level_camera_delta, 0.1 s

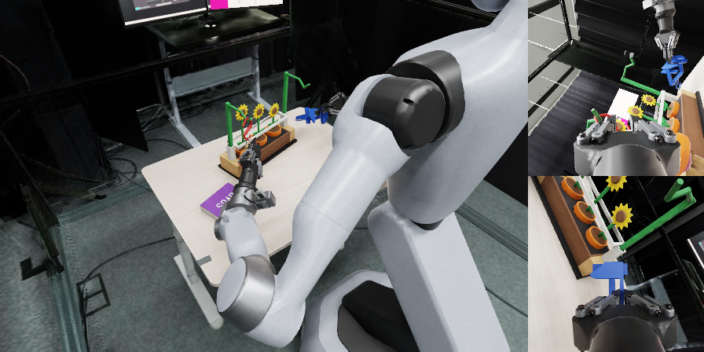R 204 687 1139, -77 46 44, -8 -75 66, 6. L -31 607 816, 15 -18 97, 40 91 11, 23. Camera 825, -1 67 74, 100 1 0

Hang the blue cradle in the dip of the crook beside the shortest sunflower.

R503486496490500503494 L525498510502502488499
